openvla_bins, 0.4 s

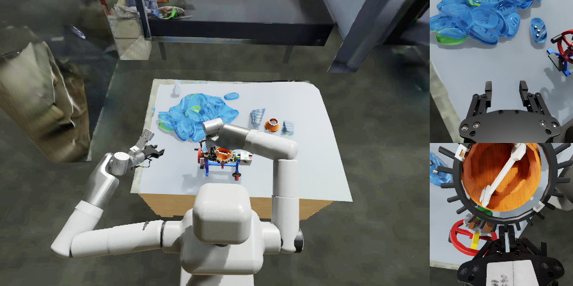R -20 70 1173, -3 55 84, 37 79 -50, 4. L -287 31 1154, 40 -23 89, 85 45 -27, 40. Camera 1243, 1 -51 -86

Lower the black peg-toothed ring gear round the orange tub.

128 128 129 129 129 127 0 128 128 128 128 128 128 146
